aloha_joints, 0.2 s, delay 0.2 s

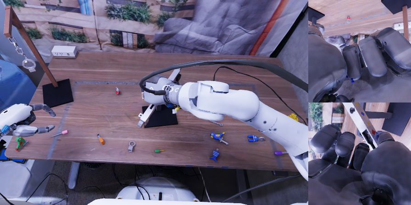R joints -9 -48 -46 -140 -50 23 63, 462 17 309, 61 -20 -77, -46 -88 -13, 18, tips -46 -151 237, -45 -177 237, -19 -135 143, 4 -133 146, 21 -137 140. L joints 93 35 -46 -105 8 -39 -32, 374 407 247, 27 -40 -88, 96 20 20, 34, tips -82 145 217, -81 187 217, -35 141 113, -14 141 109, 7 145 107. Camera 30 10 881, 58 4 -81, 6 -100 0
[1.627, 0.612, -0.801, -1.839, 0.140, -0.687, -0.556, 0.36, -0.082, 0.145, 0.217, -0.081, 0.187, 0.217, -0.035, 0.141, 0.113, -0.014, 0.141, 0.109, 0.007, 0.145, 0.107, -0.151, -0.834, -0.795, -2.445, -0.869, 0.406, 1.107, 0.19, -0.046, -0.151, 0.237, -0.045, -0.177, 0.237, -0.019, -0.135, 0.143, 0.004, -0.133, 0.146, 0.021, -0.137, 0.140]

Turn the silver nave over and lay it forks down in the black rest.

[1.628, 0.512, -0.818, -1.732, 0.179, -0.677, -0.475, 0.39, -0.082, 0.145, 0.217, -0.081, 0.187, 0.217, -0.035, 0.141, 0.113, -0.014, 0.141, 0.109, 0.007, 0.145, 0.107, -0.071, -0.746, -0.925, -2.425, -0.937, 0.172, 1.275, 0.00, -0.047, -0.150, 0.237, -0.045, -0.177, 0.238, -0.019, -0.135, 0.143, 0.004, -0.133, 0.146, 0.021, -0.137, 0.140]
